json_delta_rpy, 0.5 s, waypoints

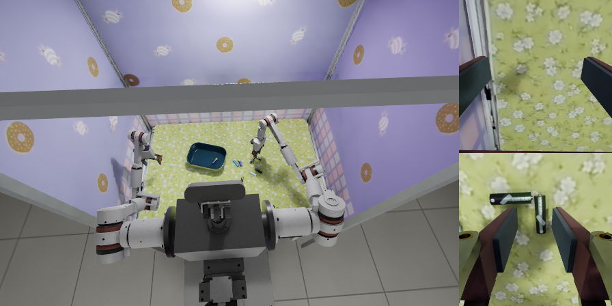R 523 -236 63, 1 0 -100, 76 -65 1, 32. L 477 399 108, 2 -2 -100, -1 -100 2, 78. Camera -162 -27 1298, 50 -3 -87, -7 -100 -1

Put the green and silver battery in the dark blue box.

{"right": {"position": {"x": -1.4, "y": -12.7, "z": -19.2}, "rotation": {"roll": -0.5, "pitch": 0.0, "yaw": 4.0}, "grip": 0.42}}
